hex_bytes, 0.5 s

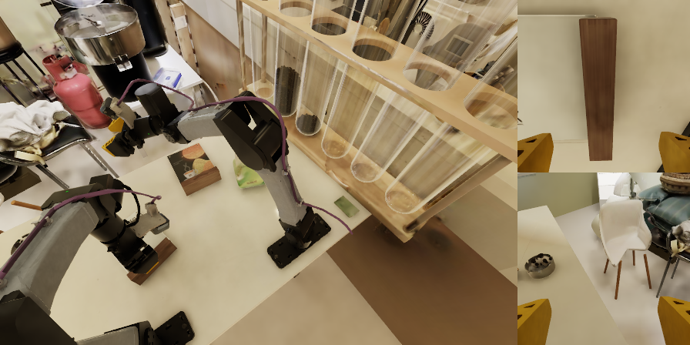R -412 491 453, -97 20 -15, -15 5 99, 69. L -296 617 169, 10 99 -10, 77 -14 -62, 66. Camera 705, 0 83 56, 100 0 0

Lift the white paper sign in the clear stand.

8068018008028097EF4098118009437F282181449C
